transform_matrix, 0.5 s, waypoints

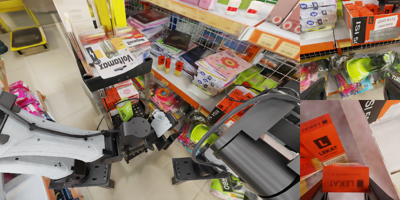R 138 -485 95, 15 -52 -84, -96 -28 0, 40. L 122 -119 130, 43 -87 -26, -90 -44 -1, 65. Camera -83 -7 546, 62 -6 -78, -5 -100 3
right matrix: 0.239 -0.960 0.148 0.138 -0.810 -0.281 -0.516 -0.485 0.536 0.003 -0.844 0.095; gripper: 0.040
left matrix: 0.103 -0.898 0.427 0.122 -0.235 -0.440 -0.867 -0.119 0.966 -0.012 -0.257 0.130; gripper: 0.065

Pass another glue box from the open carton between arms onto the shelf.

right matrix: 0.234 -0.962 0.144 0.138 -0.812 -0.275 -0.515 -0.465 0.535 0.004 -0.845 0.127; gripper: 0.033
left matrix: 0.100 -0.899 0.427 0.121 -0.239 -0.438 -0.867 -0.120 0.966 -0.015 -0.258 0.130; gripper: 0.066
